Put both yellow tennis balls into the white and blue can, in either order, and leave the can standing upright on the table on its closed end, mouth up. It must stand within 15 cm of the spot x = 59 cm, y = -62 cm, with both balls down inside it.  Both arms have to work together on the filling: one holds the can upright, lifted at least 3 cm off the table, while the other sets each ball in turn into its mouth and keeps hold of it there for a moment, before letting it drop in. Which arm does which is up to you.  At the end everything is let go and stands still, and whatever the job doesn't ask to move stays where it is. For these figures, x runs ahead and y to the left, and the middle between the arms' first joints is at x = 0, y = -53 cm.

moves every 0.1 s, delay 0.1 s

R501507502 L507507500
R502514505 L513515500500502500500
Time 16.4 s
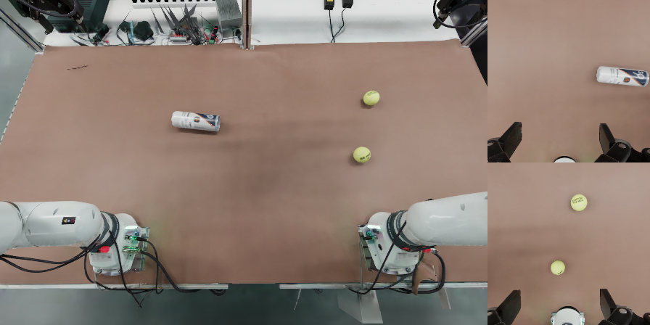C569 R642614392498599484600503502086e638565287 L380609384498600500600502498085e375562268

R503526509501496500500 L523525500499507500500
R505534513501493500500 L530532500498512500500
R506539514502490501500 L534536499498516500500
R508540513502488501500 L535537500498520500500
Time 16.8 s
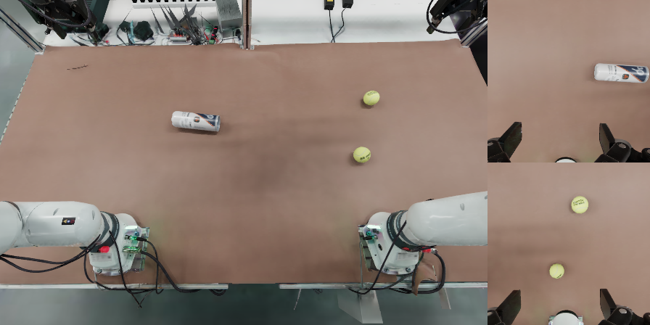C569 R643622395498599484600503506086e638565288 L387618384498600498599502490085e375562269

R509539513503486500500 L534537500498522500500
R510538512503485500500 L533537500497523500500
R510538511503484500500 L532537500497523500500
R511538511503484500500 L532536500497523500500
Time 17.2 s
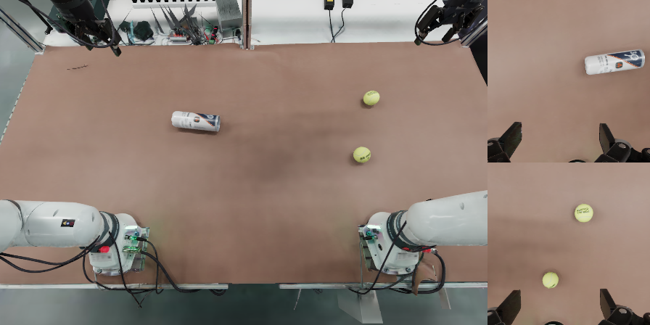C569 R643634399498599486598505520086e638565289 L397629384497600495595502468085e377562271

R512538511503484499500 L532536501498524501500
R512538512503484499500 L531536501498524501500
R512538512503484499500 L530536501498524502500
R512538512503484499500 L528537501498524503500
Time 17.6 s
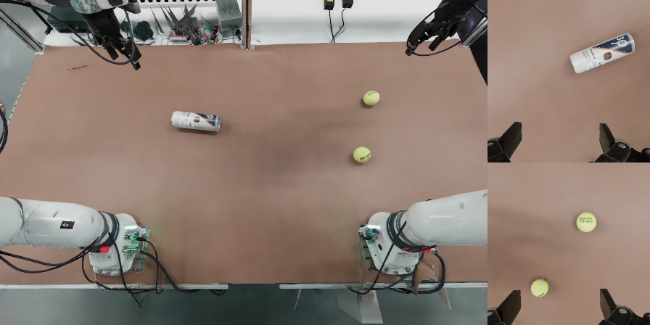C569 R644646403498599488594506534086e638566291 L408641384496600492585499448085e378563275

R513538512503483499500 L527537502499524504500
R513538512503483499500 L527537503499524504500
R513538512503484499500 L527537503499524504500
R513538512503484498500 L527537503499524504500
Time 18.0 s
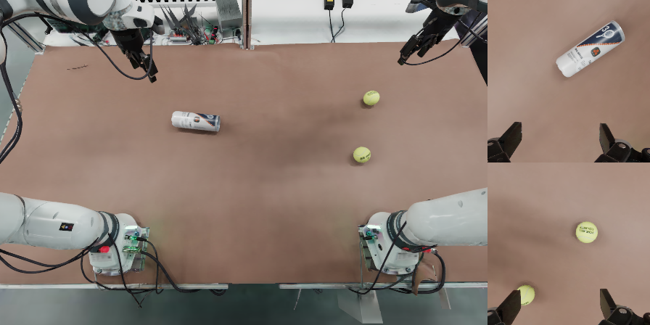C569 R646658407499600490587506549086e638567295 L417652383492599491571500430085e380564280

R513538512503484498500 L527537503499525504500
R512538512503483499500 L527537503499525504500
R512538512503483499500 L526537504500525504500
R512538512503484499500 L526538504500524504500
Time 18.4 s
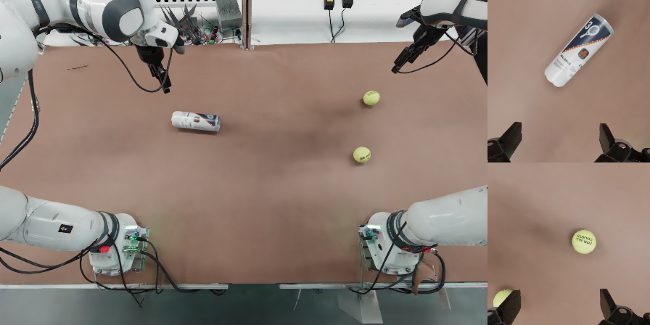C569 R647670410500600493579505561086e638569299 L426664383487599491553500415085e383566286

R511538512503484499500 L526538504500524504500
R510538512503484499500 L526538504500524504500
R509538512503484500500 L526538504500525504500
R509538512503483500500 L526539504500525504500
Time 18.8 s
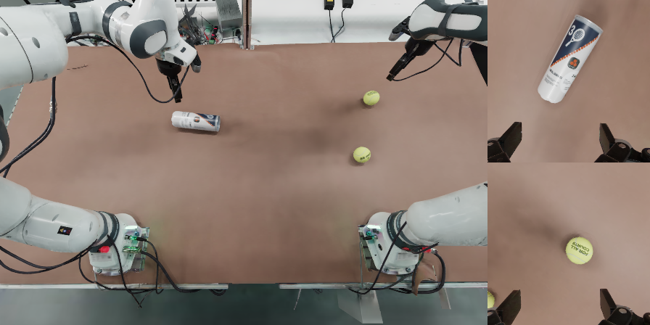C569 R649682414500600495569503573086e639572304 L434676383482598494532500405085e387569293

R508538512502483500500 L525539504500525504500
R506538512502484500500 L525540505501525504500
R505539512503485501500 L524540505501524504500
R505538511503487501500 L522540505501522504500
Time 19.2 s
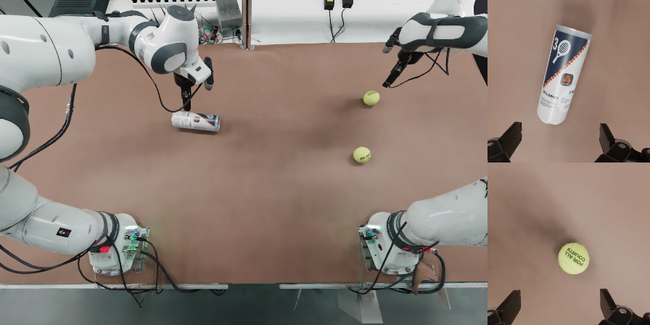C569 R651694417501600497557502582086e640575310 L442688383478598498509500400085e391573299

R505535509502490501500 L520538505501519504500
R504529507502493501500 L517533506501516503500
R502523507502495501500 L514527506501513502500
R501514506502496501500 L510516507501510501500
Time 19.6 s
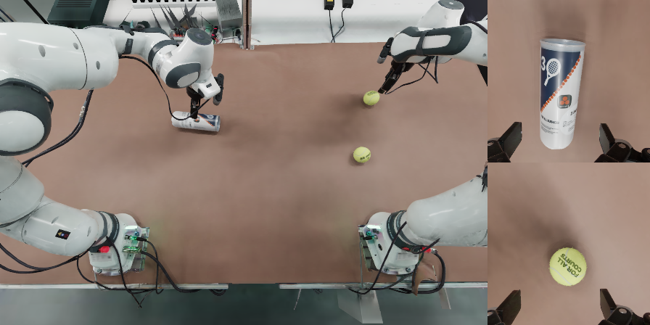C569 R652704418501600498550501586086e641578315 L447700383475597502493500400085e394576305

R500510504501497501500 L507512508501507501500
R501508504 L505509509502505501500
R501507504 L505508509502504501500
R501508505 L506509508502504501500
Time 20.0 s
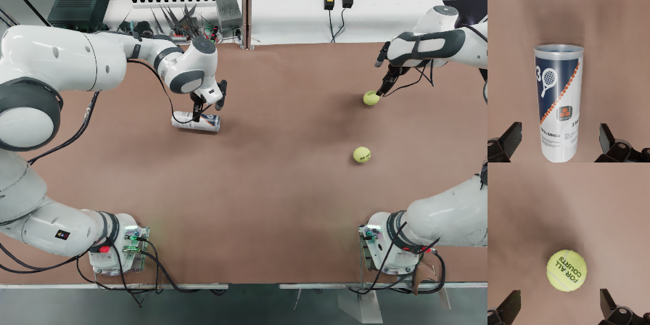C569 R652708419501600498550501587086e641580317 L448705383475597502489500401085e395578307

R501508505 L506509507501503501500
R501508505 L505509507
R501508505 L504509508
R501507505 L503508509
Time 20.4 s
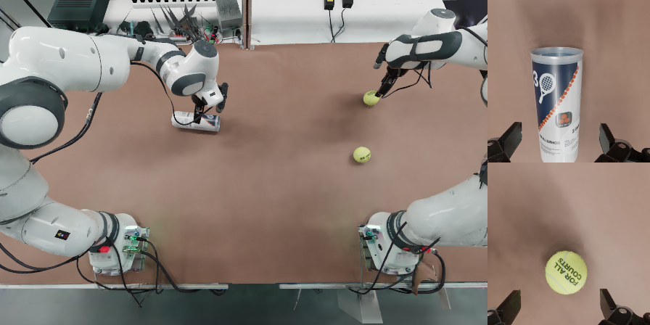C569 R652710419501600498549501587086e641581318 L448708383475597502488499401085e396580308

R501504505 L503505510502502501500
R501502505 L502502510503501501500
R501500505 L502499510503501501500
R501499505 L502498510
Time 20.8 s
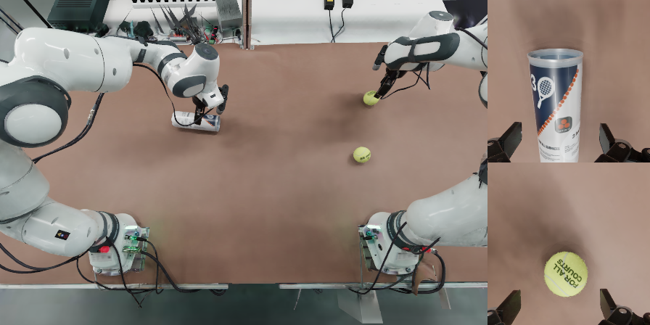C569 R652711419501600498549501587086e641582319 L448709383475597502487499401085e396580309

R501499504 L502498509
R501500503 L502498509
R500500502 L502499507
L502500505
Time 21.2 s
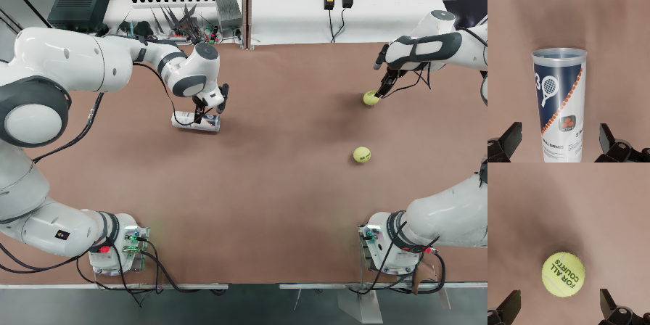C569 R653711420500600499548501588086e642582319 L449709384475597504487501401085e396581309

L501501502
hold
hold
hold
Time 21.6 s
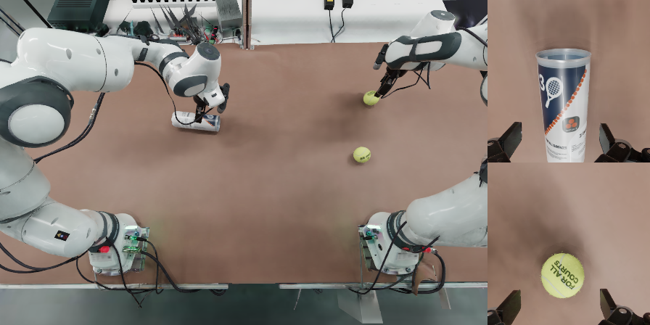C569 R652711420500600499548501588086e642582319 L449709385474597504487501401085e397581310

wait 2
R499514501 L495513500
R497527503 L491527499
R497532503 L489534499
R497537502 L488540496
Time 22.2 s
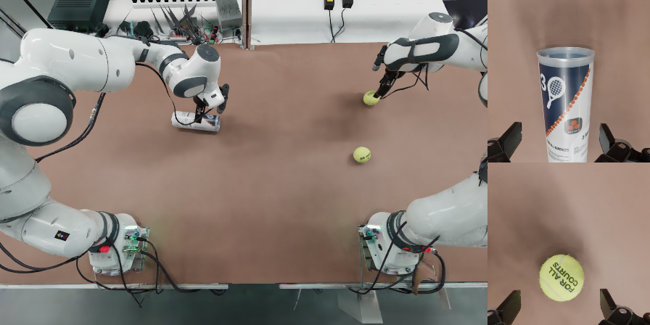C569 R652716420500600499548501588086e642584321 L448713386474596505487502401085e397583312

R498537503 L487541495
R498531503 L489535495
R498526503 L490529495
R499517502 L493519495
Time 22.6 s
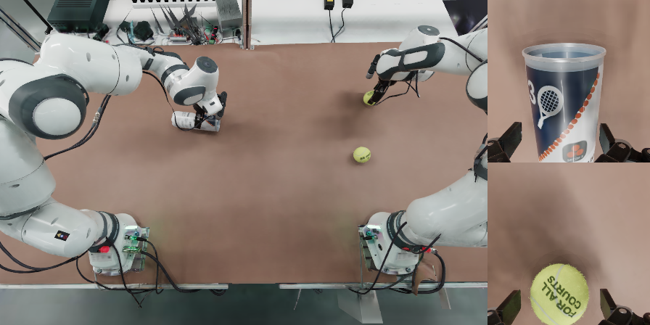C569 R652727420500600499548501588086e642588326 L445725386474596504487501401085e398587316

R499509502 L494511495
R499503501 L496503495
L497499495
R499498500500500499460 L497498495500500499460
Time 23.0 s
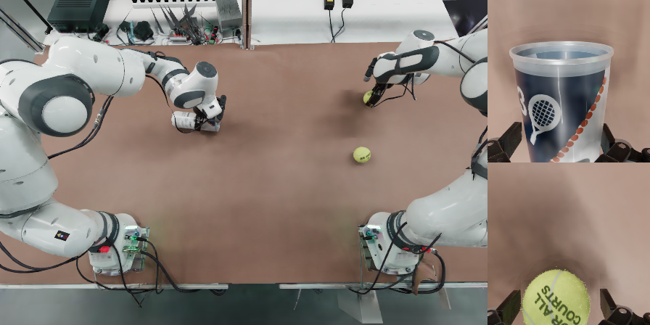C569 R652729421500600499548501588086e643591328 L444728386474597504487501401085e399589318

R499498500500500499460 L497498495500500499460
R499499499500500499460 L497498495500500500460
R499499499500500499460 L496498495500500500460
R499499499500500499460 L496498495500500500460
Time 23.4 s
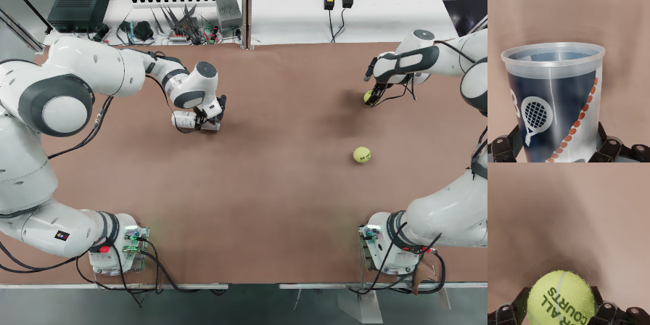C569 R652729421500600499548501588067e643591328 L444728386474597504487501401074e399589318

R499499499500500499460 L496498495500500500460
R499499499500500499460 L496498495
L497498496
L497498498
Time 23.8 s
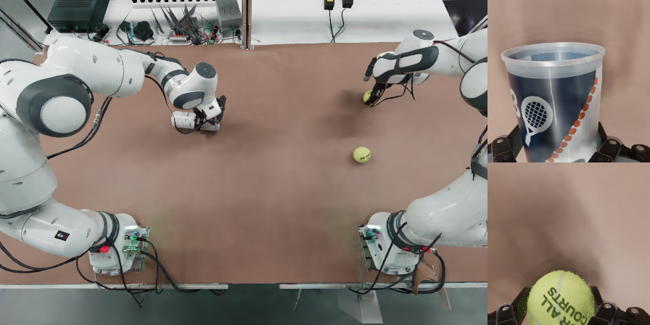C569 R651729421500600499547501588067e642591328 L444728385474597504487501401074e399588317

R503499498 L499498500
R504499498 L500498501
R503489498 L501490502
R501480498 L501482502
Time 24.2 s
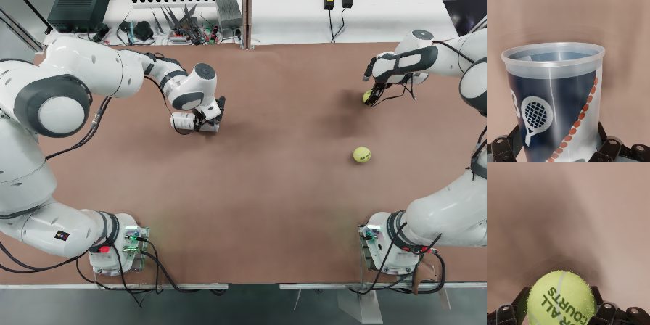C569 R651729421500600499548501588067e642590327 L443728385474597504487501401074e398587316

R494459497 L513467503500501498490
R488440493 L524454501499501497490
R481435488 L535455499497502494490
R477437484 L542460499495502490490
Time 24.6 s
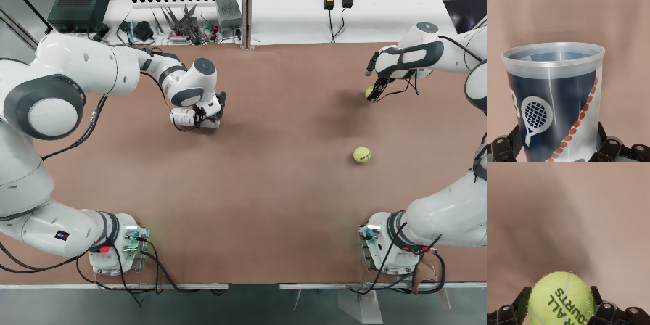C569 R649717423500600501548499588059e641586323 L447719386476597507486504401074e397584314

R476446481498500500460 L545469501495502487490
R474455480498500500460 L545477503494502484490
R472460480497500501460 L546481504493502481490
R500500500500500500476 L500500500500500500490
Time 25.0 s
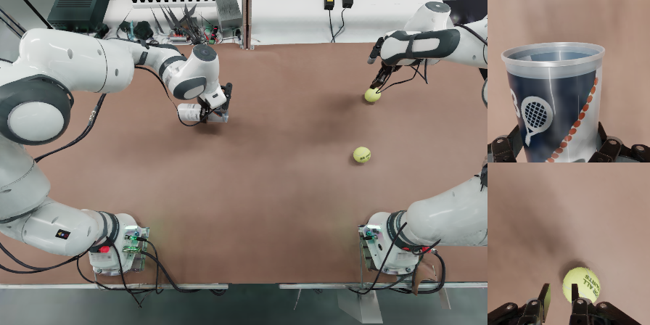C569 R642702421501600502548498588010e638579315 L458710386489599505485504401074e396581311

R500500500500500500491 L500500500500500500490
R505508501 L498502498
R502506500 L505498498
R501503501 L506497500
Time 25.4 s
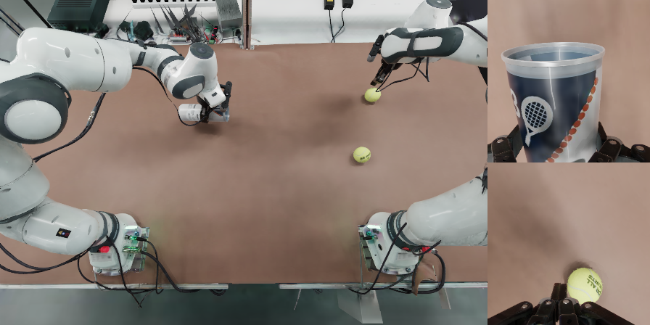C569 R641701421501600502548498587000e638577313 L457711386488599505486503401074e395581311

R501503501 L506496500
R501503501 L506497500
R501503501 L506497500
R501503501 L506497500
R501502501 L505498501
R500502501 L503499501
